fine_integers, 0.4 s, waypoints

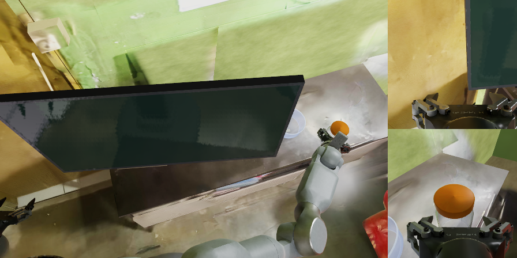R 381 -947 96, 44 -66 -61, -83 -56 0, 101. L 416 326 242, 77 -24 -59, -29 -96 1, 102. Camera 4 -190 1286, 43 -12 -89, -27 -96 0
38135,-94659,9594,22069,-11780,10831,10111,41569,32608,24238,26480,-3857,13492,10180

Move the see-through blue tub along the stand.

36577,-89089,15872,22673,-11850,10906,10132,41569,32607,24238,26480,-3857,13492,10180
